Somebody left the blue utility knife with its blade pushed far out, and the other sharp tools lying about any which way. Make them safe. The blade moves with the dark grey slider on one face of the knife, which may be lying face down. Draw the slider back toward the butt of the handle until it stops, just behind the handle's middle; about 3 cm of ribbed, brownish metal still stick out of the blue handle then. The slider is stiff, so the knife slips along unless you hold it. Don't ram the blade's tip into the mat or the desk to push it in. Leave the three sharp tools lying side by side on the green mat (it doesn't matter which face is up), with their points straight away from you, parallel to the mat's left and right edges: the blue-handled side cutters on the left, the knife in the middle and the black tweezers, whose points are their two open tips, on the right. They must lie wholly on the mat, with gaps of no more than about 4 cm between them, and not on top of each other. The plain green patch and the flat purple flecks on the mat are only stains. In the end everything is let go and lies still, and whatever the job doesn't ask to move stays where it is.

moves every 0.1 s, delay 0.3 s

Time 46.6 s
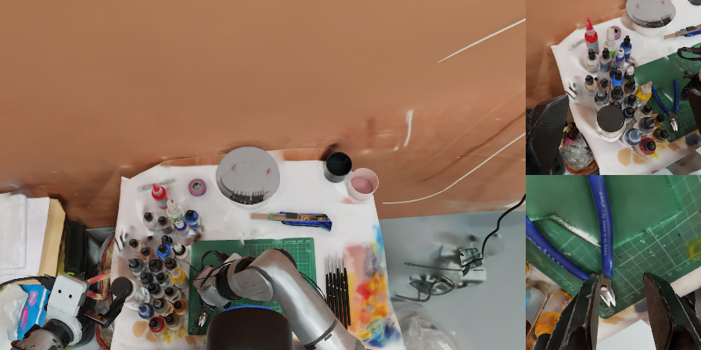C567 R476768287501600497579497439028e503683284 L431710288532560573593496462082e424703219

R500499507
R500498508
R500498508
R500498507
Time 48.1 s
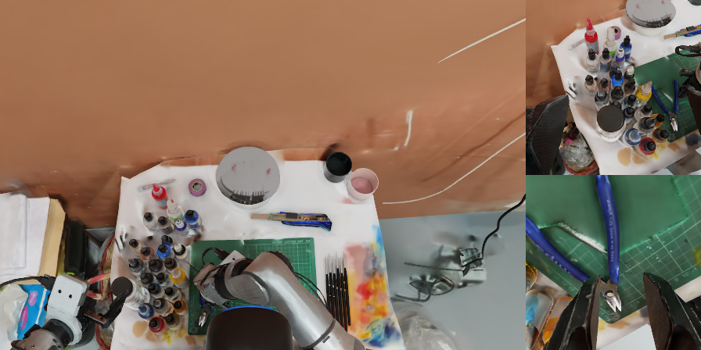C567 R476769289501600499578499437028e502683282 L431710288532560573593496462082e424703219

R499507500
R499506502
R500506501
R500507499
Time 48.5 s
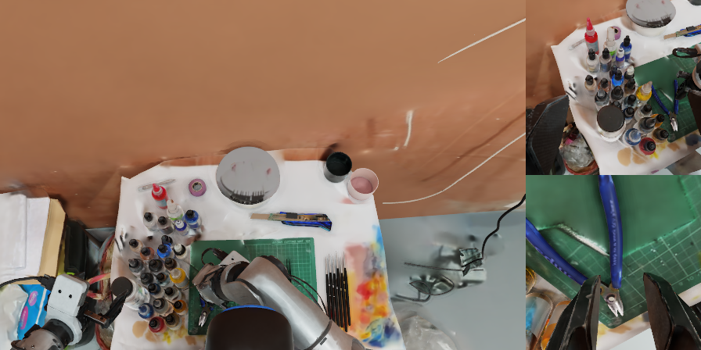C567 R475770289501600499578498438028e500685281 L431710288532560573593496462082e424703219

R501507499
R501507499
R501507500
R501507499
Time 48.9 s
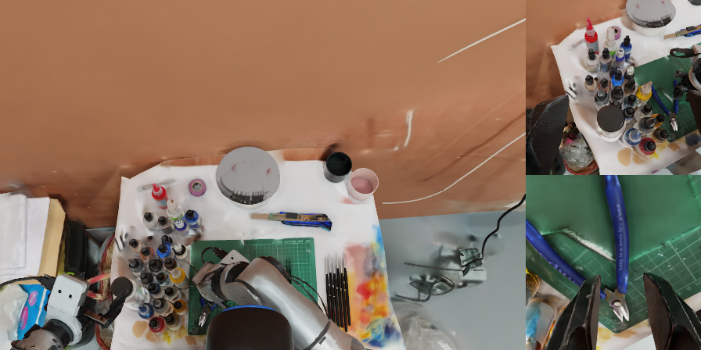C567 R475772290500600499578499437028e500686281 L431710288532560573593496462082e424703219

R501507499
R501508499
R501508499
R501507499
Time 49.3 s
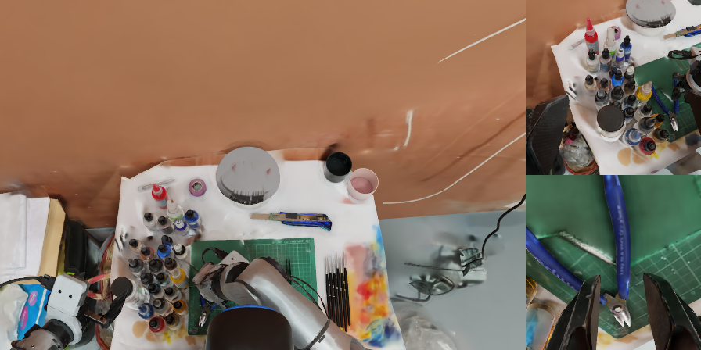C567 R475774290500600498578499437028e500688281 L431710288532560573593496462082e424703219

R501507499
R501507499
R501506500
R501506500
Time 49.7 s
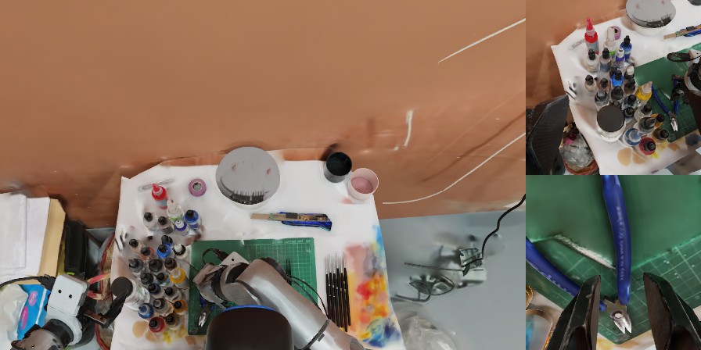C567 R475776289500600498577498436028e500690281 L431710288532560573593496462082e424703219

R501507499
R502507499
R502507500
R501507499
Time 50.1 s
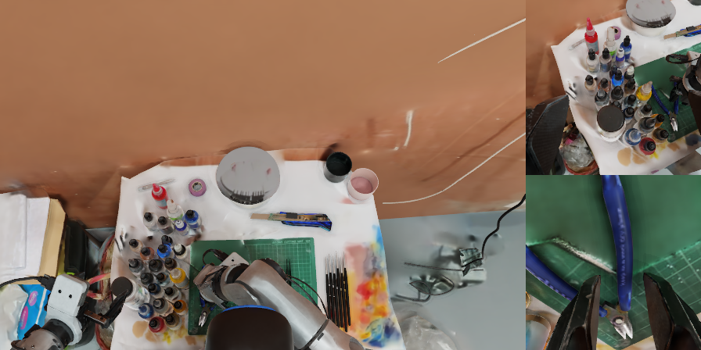C567 R475778289500600498577498436028e500691281 L431710288532560573593496462082e424703219

R500500500500500500500
hold
R501500499
hold
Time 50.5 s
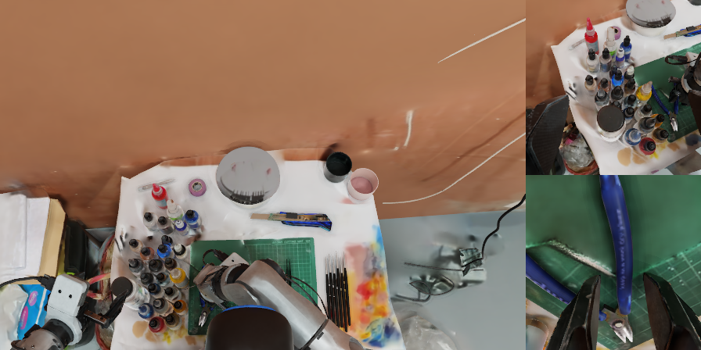C567 R475778290501600497577497436028e500692282 L431710288532560573593496462082e424703219

R501500500
R501499499
R501499500500500499472
R501500499500500499472
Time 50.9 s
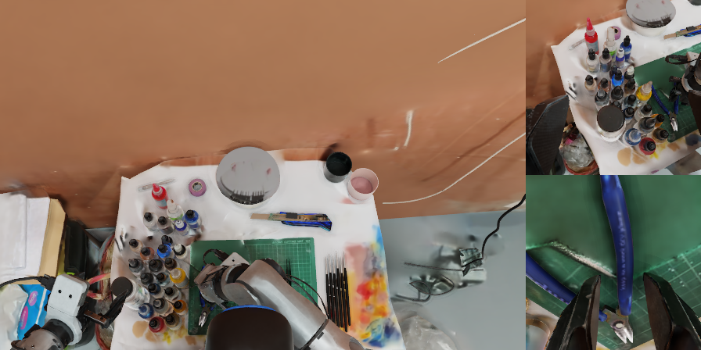C567 R475778290500600498577498436028e500692282 L431710288532560573593496462082e424703219

R501500500500500500486
R500500500500500500490
R500500500500500500490
R500500500500500500490
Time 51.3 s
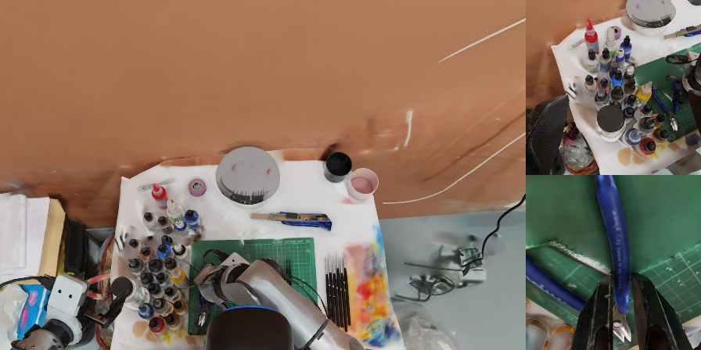C567 R475777290501600498577498436011e500692282 L431710288532560573593496462082e424703219

R500496500
R500492500
R500484499
R500479499
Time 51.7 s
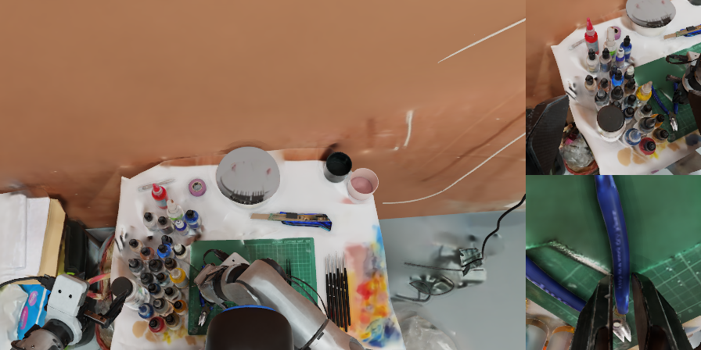C567 R475777290501600498577498436011e500690281 L431710288532560573593496462082e424703219

R500485497
R501495495
R501500496
hold
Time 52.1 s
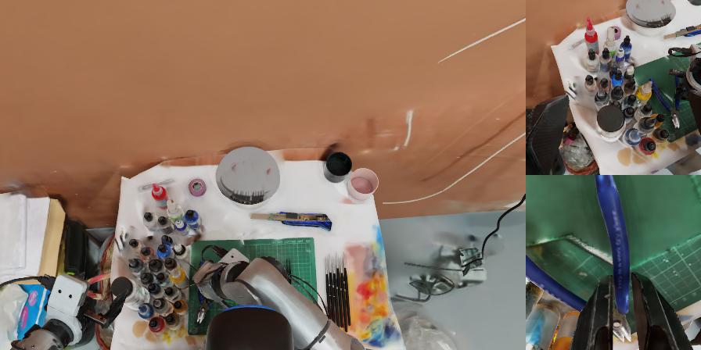C567 R475771291500600500578499437011e500687281 L431710288532560573593496462082e424703219

hold
hold
hold
R501499501499504500490
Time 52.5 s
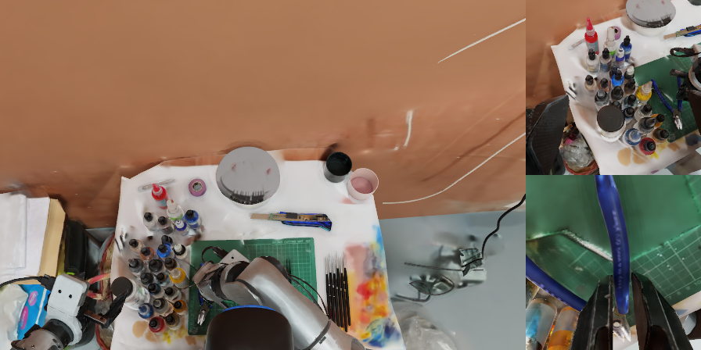C567 R475771290501600498577498437011e500686281 L431710288532560573593496462082e424703219

R503498501500508500490
R506497502500515500490
R509496501500519500490
R509495502500522500490
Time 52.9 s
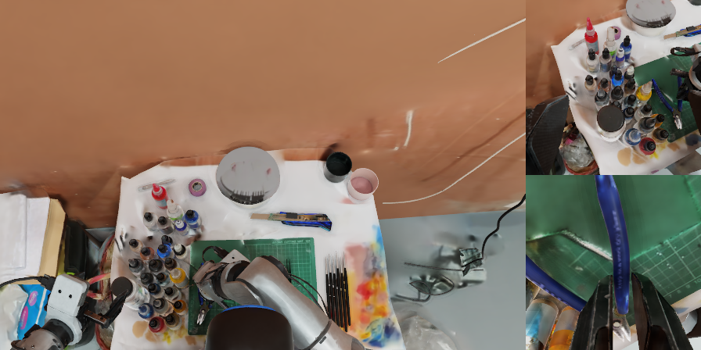C567 R476771290501600498573498432011e501685282 L431710288532560573593496462082e424703219

R510496501500522499490
R509497501500522499490
R508497501500523500490
R507498501500523500490
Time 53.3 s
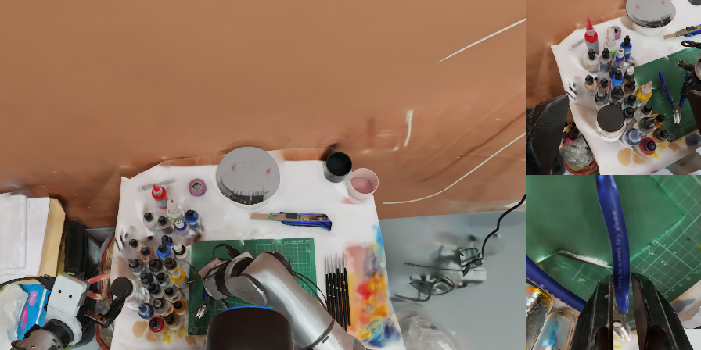C567 R479769292500600498553498415011e503683283 L431710288532560573593496462082e424703219

R507499500499523500490
R506500499499523499490
R505500500499523500490
R503501500499523500490e507505507
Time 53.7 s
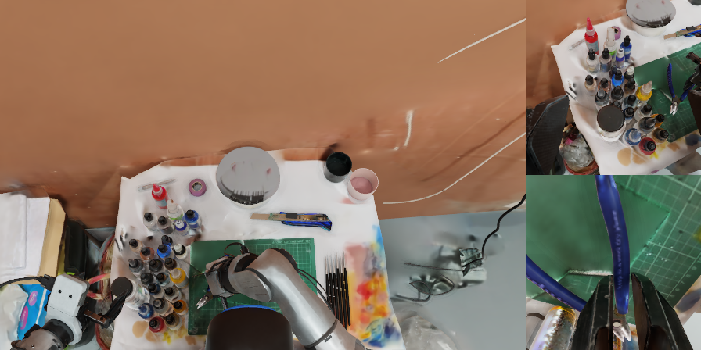C567 R481768293500600498531498405011e504682284 L431710288532560573593496462082e424703219

R502501501499523500490
R501501500500523500490
R500500501500523500490
R500500500499523500490
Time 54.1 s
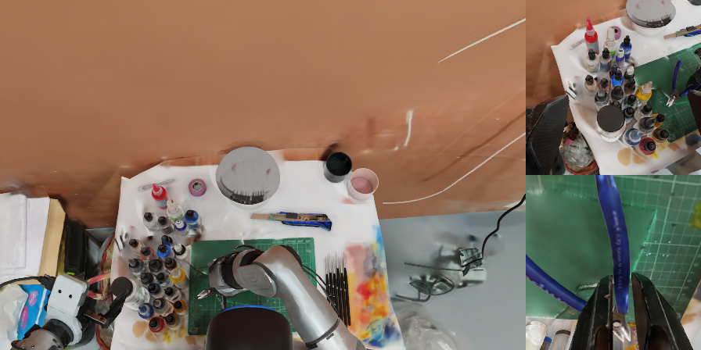C567 R484768294500600498500498400011e506683286 L431710288532560573593496462082e424703219

R499500500499523500490
R499500500499523500490
R499501500499523500490
R499501500499523500490
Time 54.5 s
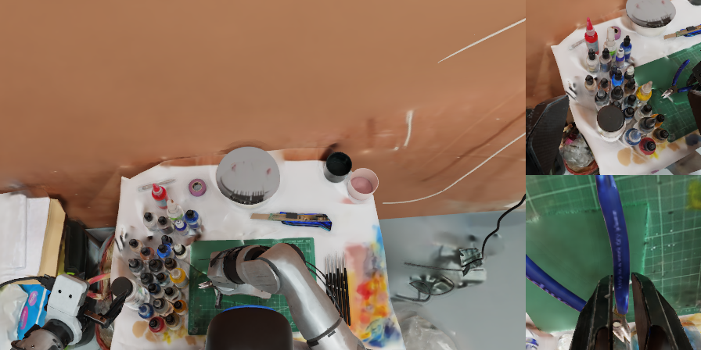C567 R484768295500600499476499403011e508684288 L431710288532560573593496462082e424703219

R499501500500523500490
R498500500500523500490e509506506
R497500501500523501490e510506507
R495500500499523501490
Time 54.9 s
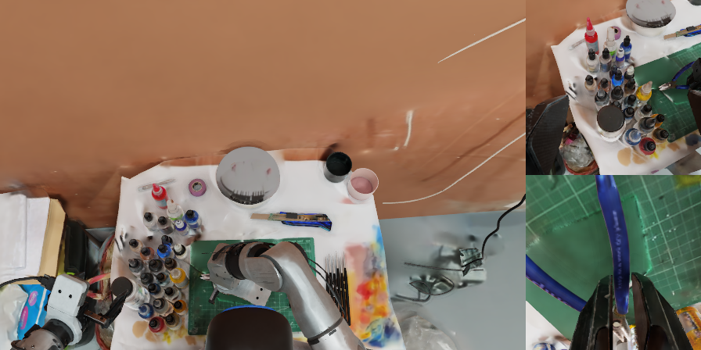C567 R485768296501600499447500415011e509686289 L431710288532560573593496462082e424703219

R495499499499523501490
R495500499499523501490
R496500499499523501490
R497501498499523501490
